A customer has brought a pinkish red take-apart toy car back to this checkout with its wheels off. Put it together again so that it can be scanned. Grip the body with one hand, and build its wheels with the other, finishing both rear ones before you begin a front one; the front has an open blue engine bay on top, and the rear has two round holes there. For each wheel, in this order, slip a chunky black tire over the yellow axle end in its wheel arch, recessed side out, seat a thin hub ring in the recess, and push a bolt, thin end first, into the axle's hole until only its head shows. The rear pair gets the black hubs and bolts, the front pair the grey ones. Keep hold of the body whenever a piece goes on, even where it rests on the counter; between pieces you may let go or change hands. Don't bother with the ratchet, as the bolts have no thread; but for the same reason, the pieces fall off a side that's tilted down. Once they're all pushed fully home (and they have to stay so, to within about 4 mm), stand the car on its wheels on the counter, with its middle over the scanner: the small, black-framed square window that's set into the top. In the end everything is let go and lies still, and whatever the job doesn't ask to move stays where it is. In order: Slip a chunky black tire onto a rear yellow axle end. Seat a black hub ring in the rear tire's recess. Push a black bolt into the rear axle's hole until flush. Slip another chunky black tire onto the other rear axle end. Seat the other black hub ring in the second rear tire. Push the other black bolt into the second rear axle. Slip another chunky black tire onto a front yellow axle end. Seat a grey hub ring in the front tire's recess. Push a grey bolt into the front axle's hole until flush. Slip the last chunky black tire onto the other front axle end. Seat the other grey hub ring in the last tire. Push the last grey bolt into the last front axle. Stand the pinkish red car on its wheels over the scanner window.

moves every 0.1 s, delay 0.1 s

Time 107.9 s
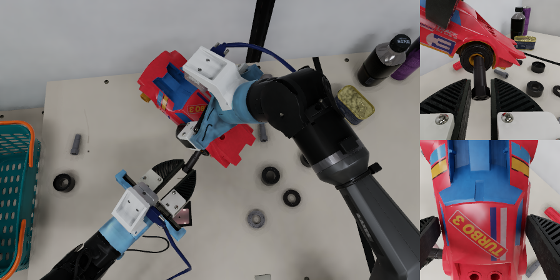C570 R494628310452581533559501581094 L489644285565520573574504433020

L500503502
hold
L500499502499500500490
L501498503497500502490
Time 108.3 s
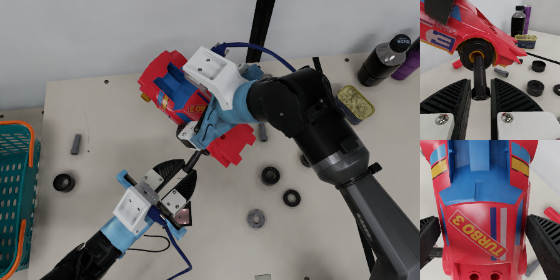C570 R494628310452581534558501581094 L489644286565521573574504433020

L502497504494500504490
R498500499 L502495503492499506490
R498500499 L500497501493499505490
L499499499496500502490
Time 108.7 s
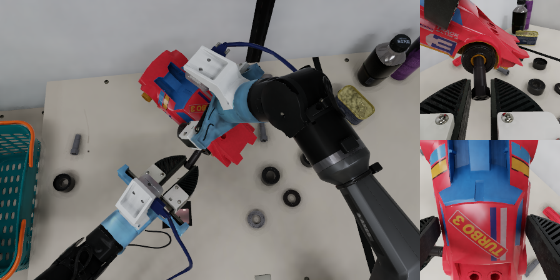C570 R494628310453581534558500581094 L490643287563529572574504433020

hold
hold
hold
hold
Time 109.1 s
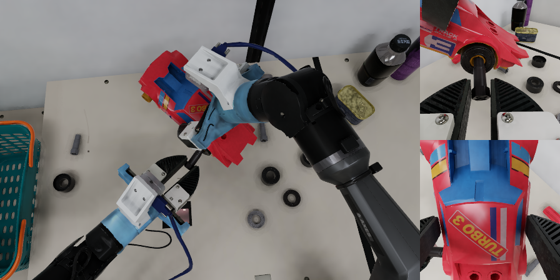C570 R494628310453581534558500581094 L490643287564529571574503433020

hold
L500499501497499503490
L502498502494499505490
L503497502491495506490
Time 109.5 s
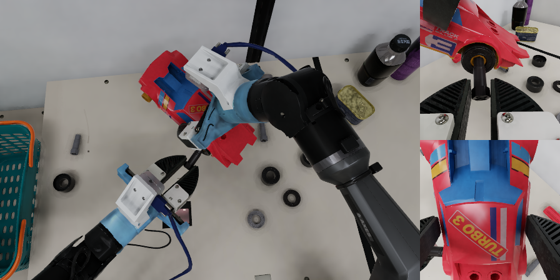C570 R494628310453581534559501581094 L490643287562532571574503433020

L504496501490492507490
L503497500490493507490
L502497500489495507490
L502496501490497506490
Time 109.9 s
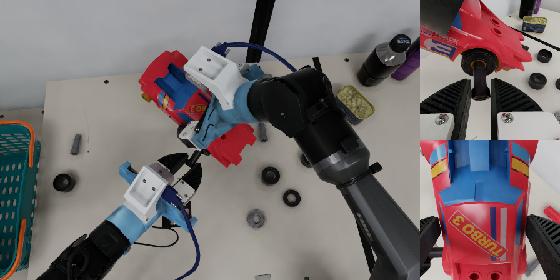C570 R494628310452581533559501581094 L491641288554545571579501439020

L502496502491499506490
L504497504493500504490
L506497506495500503490
L508498508
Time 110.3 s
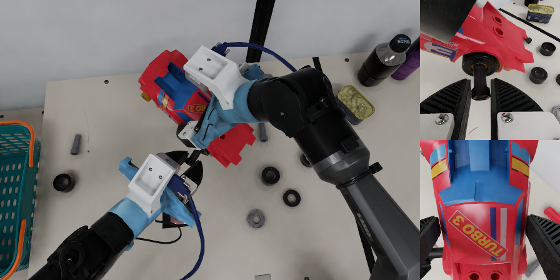C570 R494628310452581534559501581094 L492640289551554567580501440020

L508499508
L506499506
L504499504
L503500502501501500514
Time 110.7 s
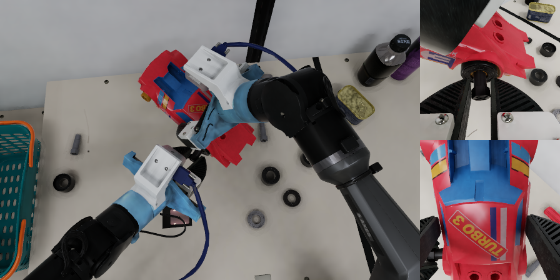C570 R494628310452581534559501581094 L493640290550555567580500440020

L503499502501501500511
L503500502501501500507
L503500502
L502499502
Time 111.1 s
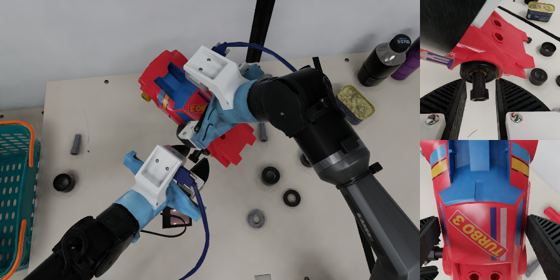C570 R494628310452581534559501581094 L493640290550555566579501439030

L502498502
L497500497502500498500
L491502493502499497500
L486507486503499497500
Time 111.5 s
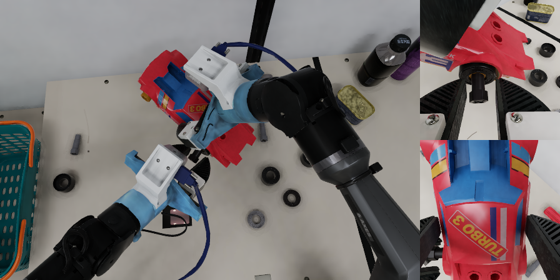C570 R494628310452581534559501581094 L493640290551553567579501439030

L482510482503500497500
L484508484503500498500
L487506488502500498500
L492502493
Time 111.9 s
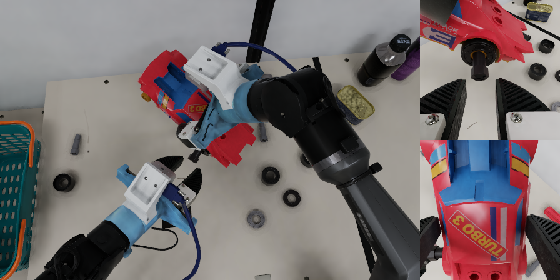C570 R494628310452581534559501581094 L489643285552550569580501440030

L494501496
L499500501500500499476
L502501504500500499476
L505501507500500499489
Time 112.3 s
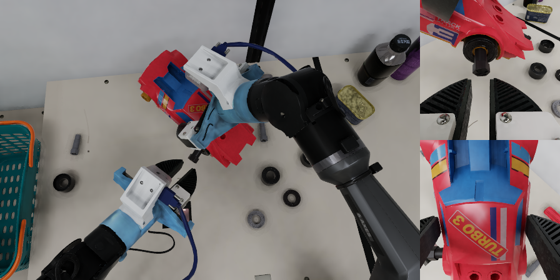C570 R494628310452581534559501581094 L489643285552549569580501440004

L507500510
L508498511
L508498511
L506498509
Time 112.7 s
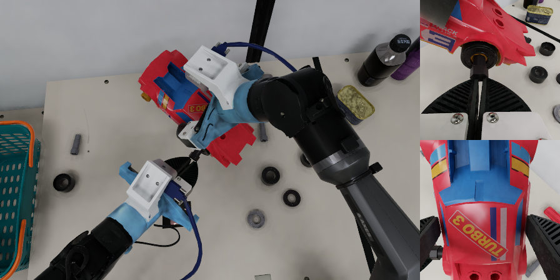C570 R494628310452581534559501581094 L491643288552549569580500440003

L505499507
L504500506
L504501505
L503501504
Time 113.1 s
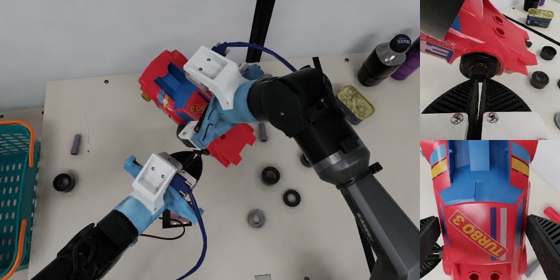C570 R494628310452581534559501581094 L493643290553549570580500440003

L503500504
L502500503
R499500498
R498500498 L497500497499500501500
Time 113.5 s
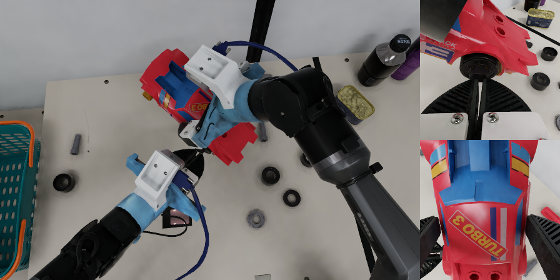C570 R495628311453581535559499581094 L493643291553549570580500440003

R498500498 L494500494498500502500
R498500498 L490501489496500503500
R499500498 L487501486495500504500
L487502485495500504500
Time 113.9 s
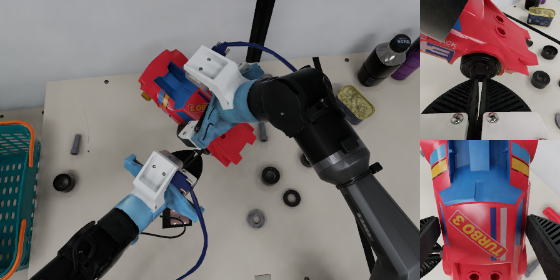C570 R494628310452581533559501581094 L492642290551551569580500440003

L488504485495501503500
R501500502 L491506488496501502500
R501500502 L493507491497501502500
L495507493497501502500
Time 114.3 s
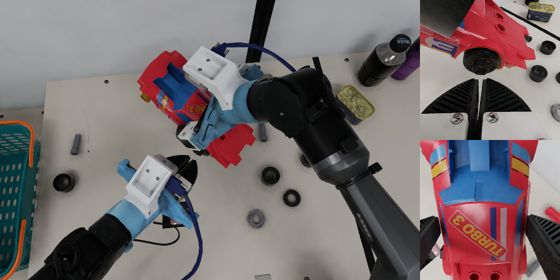C570 R494628310452581533559501581094 L490641287551553568580500440003

L496506494
L495506495
L496505496
L496504497
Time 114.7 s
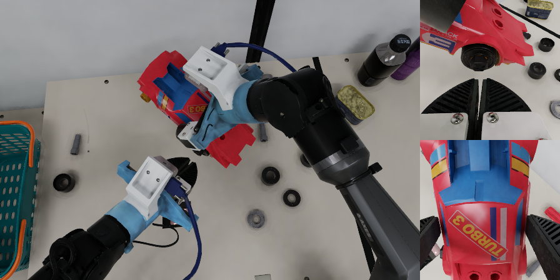C570 R494628310452581533559501581094 L490642286551554567579500439003

L498504497
L499502498
hold
hold
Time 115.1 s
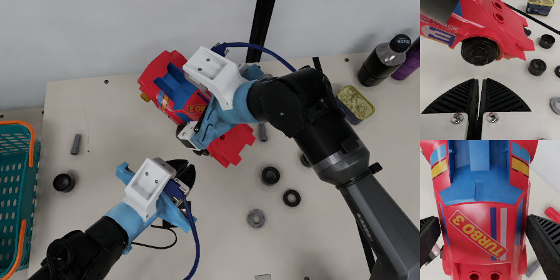C570 R494627310452581533559501581094 L489643286551556566579500439003

hold
R499508496499503499490 L494502493
R497515491497505497490 L488504486
R495525482493511495490 L472514481494497503512
R495531474491516494490 L459520482487493506512
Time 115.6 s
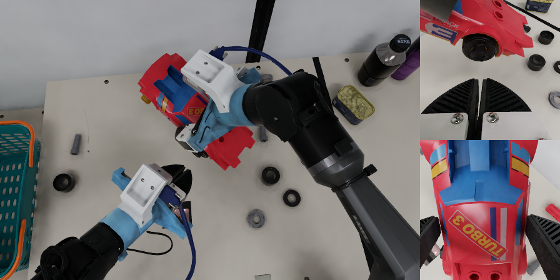C570 R493631308456584533562502578094 L485644282550557565580500439008

R495532470490519494490 L448524481481490509532
R496531470490521494490 L443527479478489511527
R497529471490521495490 L439526478476487513538
R498529471490522495490 L437524478474485514525
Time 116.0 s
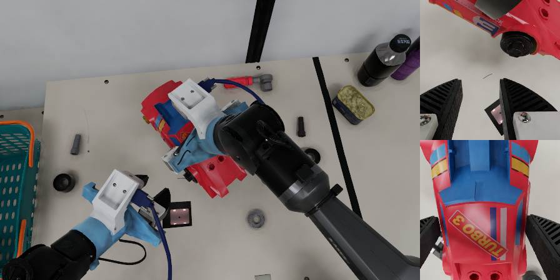C570 R490641298470590531578504563094 L467652275535576555587496450051

R499531470489522495490 L435518478474483514534
R500533468487522494490 L434512477474482514523
R501536468486521494490 L446507479479485511522
R502538468486521494490 L457503481483487509511
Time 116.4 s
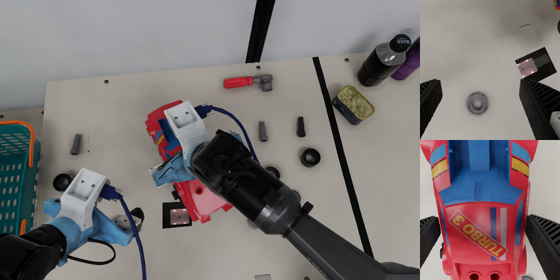C570 R488649289480594527591508542094 L447657266514592535595498468090

R503539469486520495490 L475502489490492506506
R504539470486519495490 L488500496495496503500
R505539474487516495490 L495500501
R505538475488514495490 L498499503
